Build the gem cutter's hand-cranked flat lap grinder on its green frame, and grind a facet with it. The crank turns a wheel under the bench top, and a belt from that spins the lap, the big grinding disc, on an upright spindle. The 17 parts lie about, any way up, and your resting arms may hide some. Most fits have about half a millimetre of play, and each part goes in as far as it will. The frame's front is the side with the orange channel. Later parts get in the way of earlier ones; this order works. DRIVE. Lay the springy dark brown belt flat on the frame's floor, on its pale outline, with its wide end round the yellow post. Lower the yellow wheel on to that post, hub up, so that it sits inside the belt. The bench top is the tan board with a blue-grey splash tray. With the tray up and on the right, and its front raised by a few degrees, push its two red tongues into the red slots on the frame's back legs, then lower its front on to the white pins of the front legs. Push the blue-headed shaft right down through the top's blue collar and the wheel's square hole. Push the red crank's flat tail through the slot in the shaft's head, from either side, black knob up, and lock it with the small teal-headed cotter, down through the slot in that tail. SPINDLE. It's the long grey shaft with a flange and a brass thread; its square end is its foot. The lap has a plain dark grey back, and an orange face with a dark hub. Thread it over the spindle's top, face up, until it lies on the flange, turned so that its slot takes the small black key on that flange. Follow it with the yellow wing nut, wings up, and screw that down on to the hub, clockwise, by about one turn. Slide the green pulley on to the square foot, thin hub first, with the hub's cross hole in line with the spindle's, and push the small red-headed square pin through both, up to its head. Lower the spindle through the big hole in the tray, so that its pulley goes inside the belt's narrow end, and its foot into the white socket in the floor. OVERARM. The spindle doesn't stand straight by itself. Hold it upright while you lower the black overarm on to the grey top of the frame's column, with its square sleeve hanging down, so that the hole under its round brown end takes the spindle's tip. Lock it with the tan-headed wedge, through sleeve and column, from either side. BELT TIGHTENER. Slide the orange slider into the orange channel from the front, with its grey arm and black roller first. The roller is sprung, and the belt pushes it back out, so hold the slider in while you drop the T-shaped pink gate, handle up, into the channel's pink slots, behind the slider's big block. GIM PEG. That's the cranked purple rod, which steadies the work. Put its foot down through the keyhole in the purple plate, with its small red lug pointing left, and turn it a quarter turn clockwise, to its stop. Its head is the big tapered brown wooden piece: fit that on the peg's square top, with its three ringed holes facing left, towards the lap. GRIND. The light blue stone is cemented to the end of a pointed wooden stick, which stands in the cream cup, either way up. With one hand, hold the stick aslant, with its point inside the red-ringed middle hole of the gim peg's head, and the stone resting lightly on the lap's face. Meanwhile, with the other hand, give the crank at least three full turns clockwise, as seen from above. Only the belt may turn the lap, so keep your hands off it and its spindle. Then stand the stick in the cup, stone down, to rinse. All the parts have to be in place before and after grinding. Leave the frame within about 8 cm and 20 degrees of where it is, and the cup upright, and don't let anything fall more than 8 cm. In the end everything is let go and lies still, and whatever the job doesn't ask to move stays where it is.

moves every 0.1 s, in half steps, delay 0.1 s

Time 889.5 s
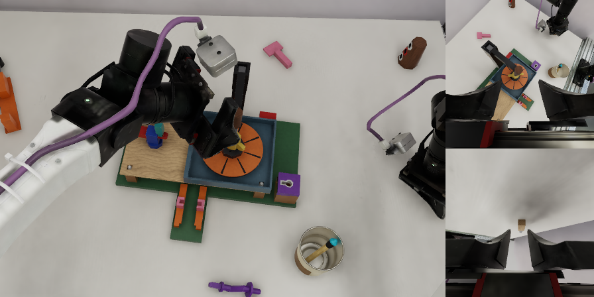C564 R620717329520594473574504568041 L506666347577550539553484417091

R502516508
R502514508
R502512508
R502510508
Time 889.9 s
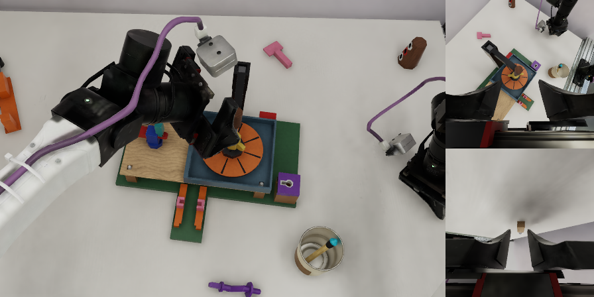C564 R620718329520594474573503568041 L506666347577550539553484417091

R500510507
R499508504
R499504502
hold
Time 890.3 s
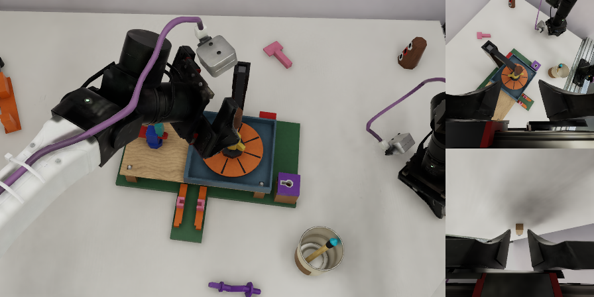C564 R620719330520595475573503568041 L506666347577550539553484417091

hold
hold
R500498500499500502460
R500498500499500502460
